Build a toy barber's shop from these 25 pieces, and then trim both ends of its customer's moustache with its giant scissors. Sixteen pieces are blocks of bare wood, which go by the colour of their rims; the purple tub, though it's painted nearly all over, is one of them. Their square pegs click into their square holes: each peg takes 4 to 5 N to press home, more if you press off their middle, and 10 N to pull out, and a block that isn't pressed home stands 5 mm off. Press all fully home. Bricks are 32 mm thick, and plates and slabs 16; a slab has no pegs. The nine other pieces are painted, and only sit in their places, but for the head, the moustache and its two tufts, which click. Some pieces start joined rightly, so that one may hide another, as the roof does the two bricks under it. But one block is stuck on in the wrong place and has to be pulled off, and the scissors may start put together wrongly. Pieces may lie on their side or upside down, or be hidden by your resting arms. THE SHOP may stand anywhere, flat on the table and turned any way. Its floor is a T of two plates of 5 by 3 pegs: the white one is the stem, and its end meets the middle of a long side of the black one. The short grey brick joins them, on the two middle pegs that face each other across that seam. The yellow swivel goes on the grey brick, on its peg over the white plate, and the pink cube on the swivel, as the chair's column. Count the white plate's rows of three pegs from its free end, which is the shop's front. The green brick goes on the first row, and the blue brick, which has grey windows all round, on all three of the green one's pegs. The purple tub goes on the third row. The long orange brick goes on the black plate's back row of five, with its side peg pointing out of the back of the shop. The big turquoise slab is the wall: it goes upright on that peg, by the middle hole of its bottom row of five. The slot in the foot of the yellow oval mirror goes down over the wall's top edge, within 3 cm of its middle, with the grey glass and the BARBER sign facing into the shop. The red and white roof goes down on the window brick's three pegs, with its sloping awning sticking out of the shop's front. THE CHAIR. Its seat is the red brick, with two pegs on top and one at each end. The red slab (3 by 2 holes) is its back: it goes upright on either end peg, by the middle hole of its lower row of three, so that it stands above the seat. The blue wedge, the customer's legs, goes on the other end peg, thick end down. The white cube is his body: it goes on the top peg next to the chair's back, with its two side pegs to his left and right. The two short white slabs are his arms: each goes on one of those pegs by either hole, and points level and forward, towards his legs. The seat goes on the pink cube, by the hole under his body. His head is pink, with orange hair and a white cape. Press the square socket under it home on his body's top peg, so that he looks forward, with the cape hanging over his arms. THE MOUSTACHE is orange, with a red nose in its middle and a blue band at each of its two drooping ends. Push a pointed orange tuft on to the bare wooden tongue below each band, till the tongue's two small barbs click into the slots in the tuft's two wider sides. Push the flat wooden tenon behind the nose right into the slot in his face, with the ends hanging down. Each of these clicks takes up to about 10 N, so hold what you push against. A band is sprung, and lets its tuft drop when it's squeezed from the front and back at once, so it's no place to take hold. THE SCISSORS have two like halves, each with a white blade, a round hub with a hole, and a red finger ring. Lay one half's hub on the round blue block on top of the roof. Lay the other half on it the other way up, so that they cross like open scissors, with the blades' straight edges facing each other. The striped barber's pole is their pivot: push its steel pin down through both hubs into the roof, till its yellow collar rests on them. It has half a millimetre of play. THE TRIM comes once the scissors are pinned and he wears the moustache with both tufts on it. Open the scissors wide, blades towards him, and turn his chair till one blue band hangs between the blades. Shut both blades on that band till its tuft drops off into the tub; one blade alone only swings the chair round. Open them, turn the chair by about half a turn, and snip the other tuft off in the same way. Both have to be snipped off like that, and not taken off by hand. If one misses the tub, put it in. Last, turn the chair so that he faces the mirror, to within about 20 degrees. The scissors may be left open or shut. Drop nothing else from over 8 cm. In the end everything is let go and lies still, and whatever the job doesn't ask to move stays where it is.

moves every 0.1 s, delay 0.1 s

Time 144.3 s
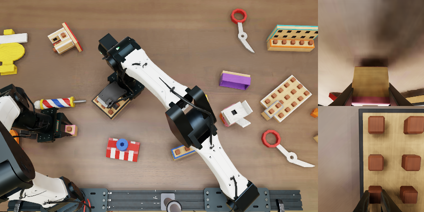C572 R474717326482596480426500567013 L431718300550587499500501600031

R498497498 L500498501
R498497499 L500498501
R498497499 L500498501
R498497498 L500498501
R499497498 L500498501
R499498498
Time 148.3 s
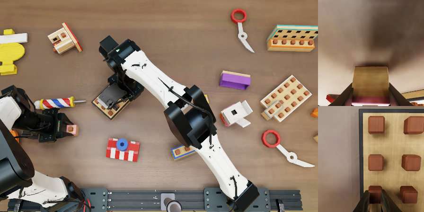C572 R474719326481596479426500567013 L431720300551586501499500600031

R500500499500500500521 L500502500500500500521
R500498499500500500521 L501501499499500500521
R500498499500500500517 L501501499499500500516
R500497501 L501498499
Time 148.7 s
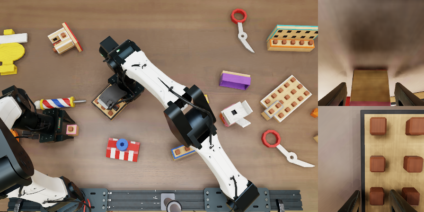C572 R474720325481596478426500567032 L431721300552586500499500600050

R508486503499501498500 L493486498
R516474506497501497500 L484475497499500501500
R525468513499505496500 L482467498
R535468518501508494500 L482464498
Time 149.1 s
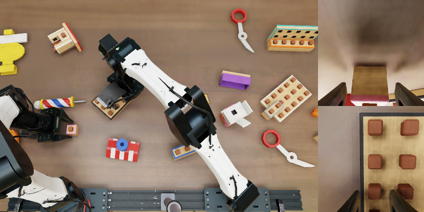C572 R473716326480596479426500567033 L429718301552585501499500600051

R544473519501511492500 L487464494
R534474516503508493500 L492470492498501500500
R533474519505510496500 L494470492
R535475523507512497500 L495470492
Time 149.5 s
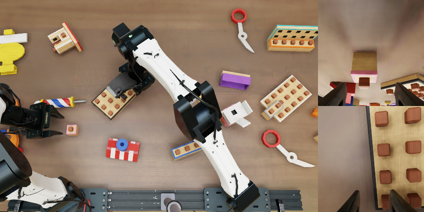C572 R483714331483596477432505574033 L425712302552585501498499600051

R540478527507514497500 L495467493
R544477530508516497500 L494468494
R546477529508516497500 L495470493
R547477524507516496500 L496473493
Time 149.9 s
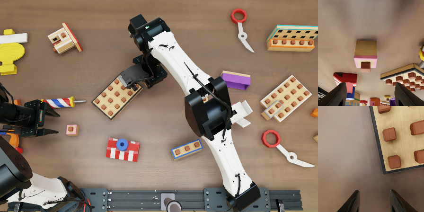C572 R495712338483597481444506583033 L424705302553585501498500600051

R532477518507511497500 L498479493
R532477516507511497500 L498483493
R537478514507512497500 L498486493
R545477514506514496500 L497488495500500503500
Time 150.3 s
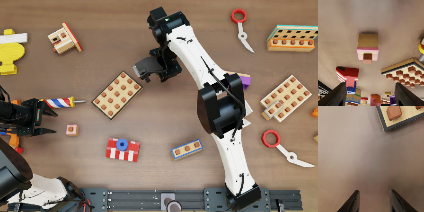C572 R505711342482597484456507590033 L424702301554584500499501600051

R536477514507511497500 L497488496501500503500
R537477515507512496500 L497488496501500503500
R539479511506513495500 L497488496501500503500
R545479509506515495500 L497489496501500503500
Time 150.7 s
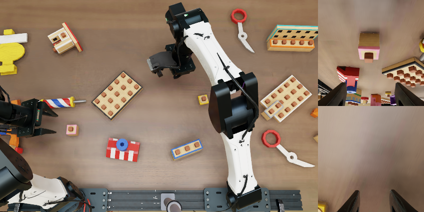C572 R516709345482598487468506594033 L424702301554584500499501600051

R551478508506516495500 L497489496500500503500
R554477508507517495500 L497489496500500503500
R552477508507517494500 L497489496500500503500
R550479504506517494500 L497489496501500503500
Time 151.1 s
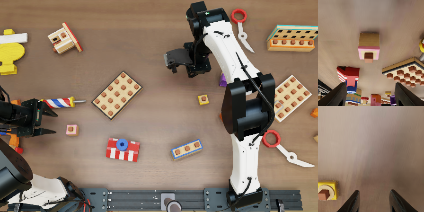C572 R531708345483598490485507599033 L424702301554584500499501600051

R549480502506517494500 L497489496
R549481500505517494500 L497490497
R549481498505517494500 L498492497
R550481497505517493500 L498493498
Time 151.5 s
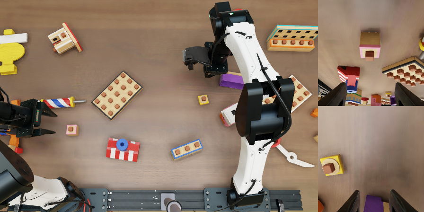C572 R545706345485599493503507600033 L424701301553585500499501600051

R548482494505516493500 L497493498
R548482492505516493500 L497493498
R548482490505517493500 L498493498
R545483490505516493500 L498493498
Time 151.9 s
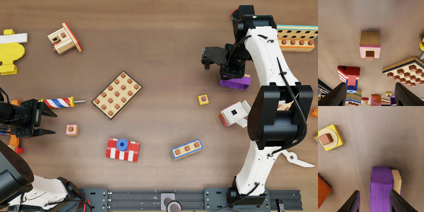C572 R558705341487599495521507598033 L424701301553585500499501600051

R546483488505517493500 L498493498
R545484485504517493500 L498493498
R541484486504516493500 L498493498
R541484483504516493500 L498494499
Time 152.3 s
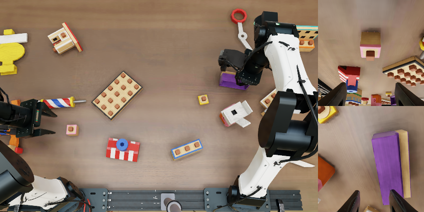C572 R571704336489599497538506592033 L423700301552585500499501600051

R541485481504517493500 L498496499
R537486481503515494500 L499498499
R538486480503517493500
R538487477503517493500
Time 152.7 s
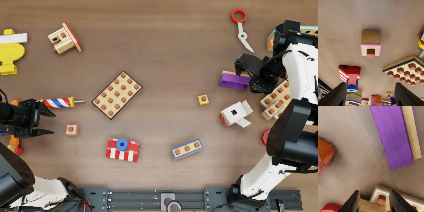C572 R581703330491600499553506584033 L423699300551586500499500600051

R533488478503515493500
R532488478503515493500
R529488480503514493500
R525489482502512493500
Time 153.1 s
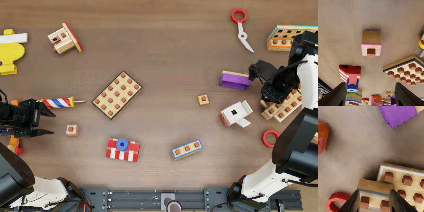C572 R590703322493600500567505574033 L423699300551586500499500600051

R524491484502511493500
R521493486502509493500
R519494487502508494500
R517493489502507494500
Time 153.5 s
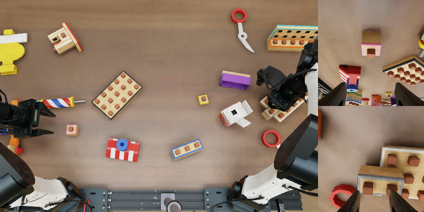C572 R594704317494600500574505567033 L423699300551586500499500600051

R514493494502505494500
R511495497502503494500
R510497499502502494500
R509499498502501494500
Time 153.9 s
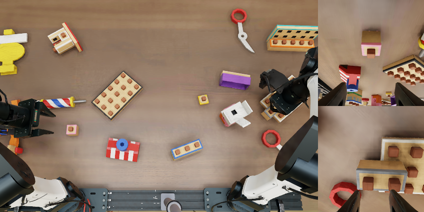C572 R596706315494600500577504563033 L423699300551586500499500600051

R510499499502501494500
R510497499502501494500
R510493500502501494500
R510492500502501494500
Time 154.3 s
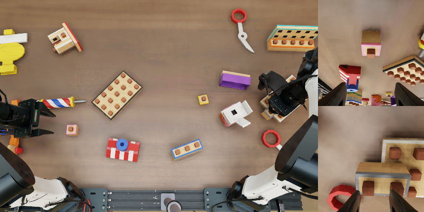C572 R596708314495600500577504563033 L423699300551586500499500600051

R509491499502501495500
R509491499501501495500
R508491498501501495500
R508491498501501495500
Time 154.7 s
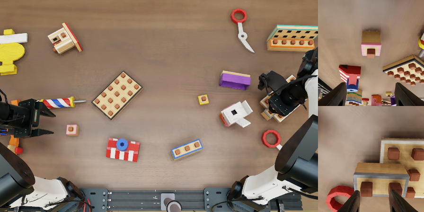C572 R596708315495600501577503563033 L423699300551586500499500600051

R508491498501501495500
R508491498501501495500
R508491498501501495500
R507491499501501496500
R506493499501501497500
R504496500
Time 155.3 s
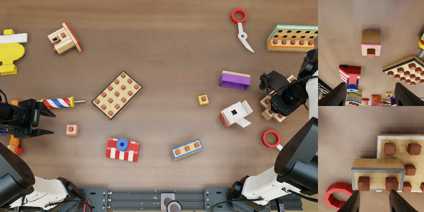C572 R598707314498600502578500563033 L423699300551586500499500600051

R502497500
R501497500
R501497500
R501497500
R501497501
R501497500
R501497501
R501497501
R501497501
R501497500
R501506501501499500540
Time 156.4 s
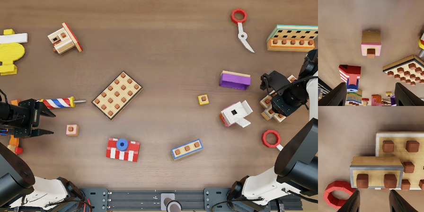C572 R598707314499600502578500562033 L423699300551586500499500600051

R501513502501499500540
R500515502501499500540
R500517503501499500524
R500517504501499500515
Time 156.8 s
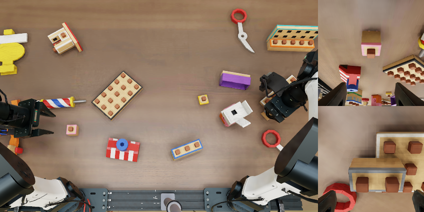C572 R598708314499600502578499562081 L423699300551586500499500600051

R500518503
R500518503
R500516502
R499517502
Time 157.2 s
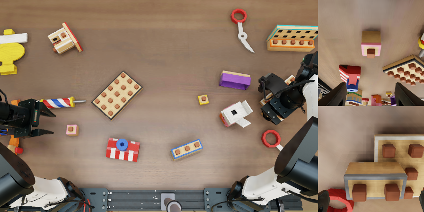C572 R598711315501600504578497562095 L423699300551586500499500600051

R499518501
R498519500
R498516500
R498513500
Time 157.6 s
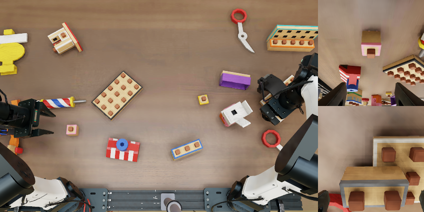C572 R599714315501600504578497562095 L423699300551586500499500600051

R498511500
R498511500
R498509499
R498507500
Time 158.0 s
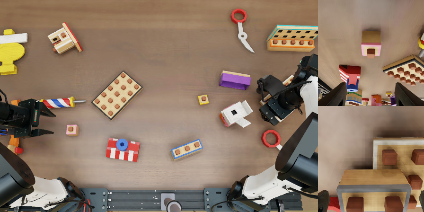C572 R599715315501600504578497562095 L423699300551586500499500600051

R498506500
R498506499
R498506499
R498506499
R498506499
R498506499
R498505499
R498504499
R498504499
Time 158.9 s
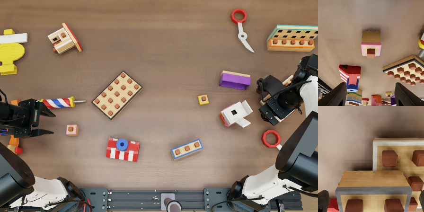C572 R599716315500600504578497562095 L423699300551586500499500600051

R498504499
R499503500
R499503500
R499503500
R499502500
R499502500
R499502500
R499502500
R499502500
R499502500
hold
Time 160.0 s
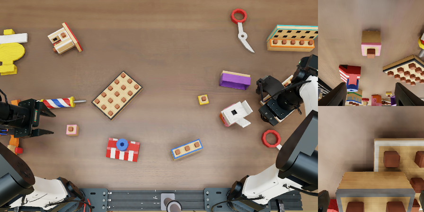C572 R599717315500600503578498562095 L423699300551586500499500600051

hold
R499500500500500501460
R499500500500500501460
R499500500500500501471
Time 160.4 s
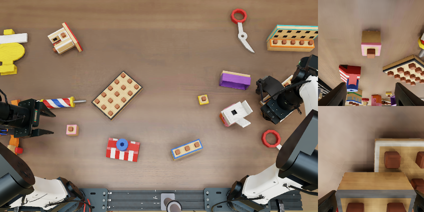C572 R599717315500600503578499562070 L423699300551586500499500600051

R499500501500500501485
R499500501500500501485
R499500501500500501485
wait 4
R499480499
R499460497499500500490
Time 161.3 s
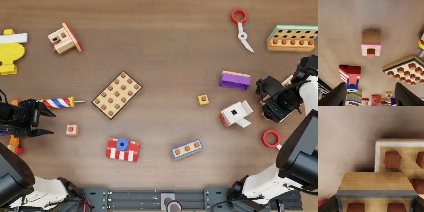C572 R598717315499600502578499562063 L423699300551586500499500600051

R499441497503500498490
R501428497507500495490
R497419497513500492490
R494415498516499491490
